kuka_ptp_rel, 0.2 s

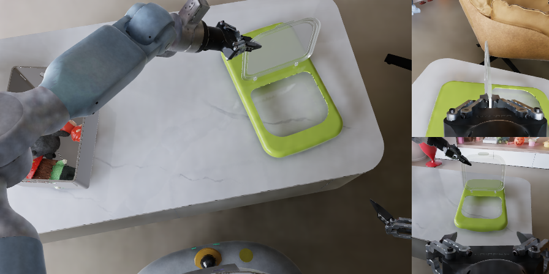R joints -145 74 87 133 42 -7 -38, 195 -386 242, 78 23 -59, 27 -96 -1, 104. L joints -18 -80 70 -54 -72 15 35, 588 -214 184, 7 -82 -57, -97 -18 14, 5. Camera 117 2 1016, 31 -6 -95, -19 -98 0

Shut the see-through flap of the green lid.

L: PTP_REL {A1 0.16, A2 -0.04, A3 0.08, A4 0.11, A5 -0.03, A6 -0.21, A7 -0.04}
L: GRIP(0.0)
